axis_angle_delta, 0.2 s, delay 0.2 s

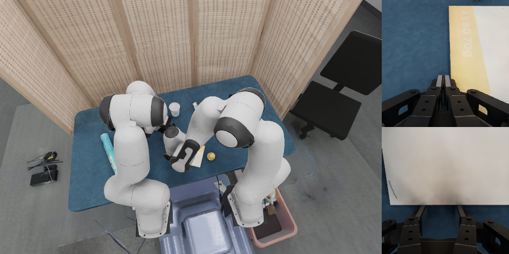R 230 112 20, -8 2 -100, -35 -94 0, 35. L 399 89 23, -25 -66 -71, -94 35 0, 2. Camera -186 43 1126, 51 -3 -86, -9 -100 -2

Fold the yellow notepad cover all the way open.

right position: 0.2 -0.1 0.0; rotation: 0.14 0.97 0.18 0.2; gripper: 3.6
left position: -0.5 0.2 0.0; rotation: 0.51 -0.45 -0.74 0.1; gripper: 0.2
